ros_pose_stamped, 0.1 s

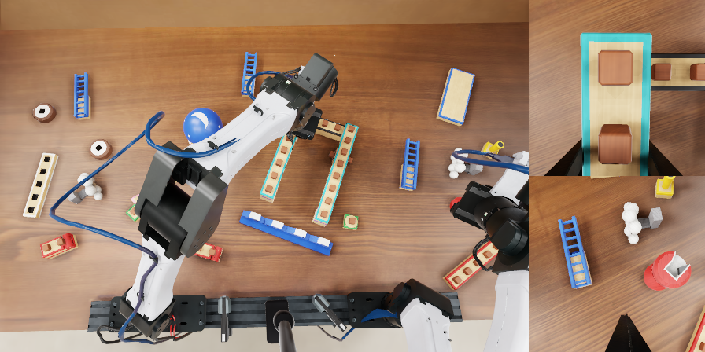R 202 -364 193, 50 -27 -82, -47 -89 1, 0. L 412 -52 84, 33 -12 -94, -37 -93 -1, 31. Camera 61 29 780, 30 -1 -95, -2 -100 0
right_pose: {position: {x: 0.2019, y: -0.3637, z: 0.1927}, orientation: {x: 0.926, y: -0.228, z: 0.291, w: 0.075}}
right_gripper: {position: 0.0000}
left_pose: {position: {x: 0.4117, y: -0.0520, z: 0.0843}, orientation: {x: 0.967, y: -0.186, z: 0.174, w: 0.028}}
left_gripper: {position: 0.0312}

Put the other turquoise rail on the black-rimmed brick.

right_pose: {position: {x: 0.2018, y: -0.3635, z: 0.1926}, orientation: {x: 0.926, y: -0.228, z: 0.290, w: 0.075}}
left_pose: {position: {x: 0.4107, y: -0.0519, z: 0.0805}, orientation: {x: 0.967, y: -0.187, z: 0.169, w: 0.026}}
left_gripper: {position: 0.0000}
